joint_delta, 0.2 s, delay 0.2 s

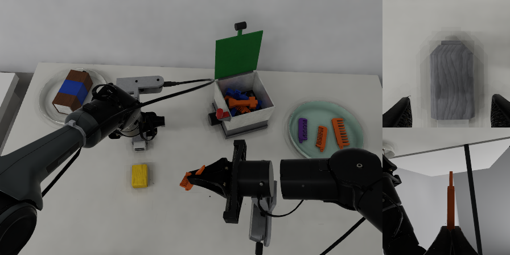R joints 25 94 -61 84 53 76, 277 36 199, 7 94 -35, -98 13 14, 4. L joints -23 115 -82 15 43 -39, 438 189 61, 33 5 -94, 15 -99 0, 60. Camera 89 31 688, 50 4 -86, 7 -100 0

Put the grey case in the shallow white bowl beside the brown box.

R500500500500500500496 L496540511602399408501
